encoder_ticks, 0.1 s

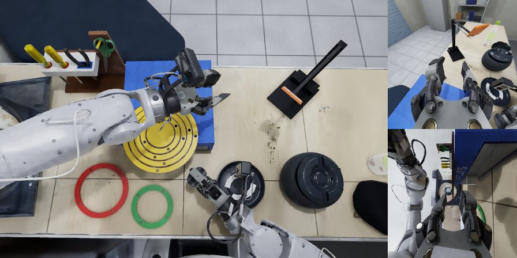R joints -86 -48 35 -132 17 4 -19, 301 40 109, 71 71 -1, 0 -1 -100, 31. L joints -36 -51 43 -103 -8 -13 21, 486 -24 252, 38 -91 -18, -92 -38 -1, 37. Camera 240 37 753, 28 0 -96, 1 -100 0
1068,1498,2446,548,2247,2097,1832,31,1643,1463,2534,872,1952,1904,2286,37

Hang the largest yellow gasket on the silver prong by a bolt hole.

1069,1493,2444,549,2245,2098,1831,30,1643,1463,2534,872,1952,1904,2286,35
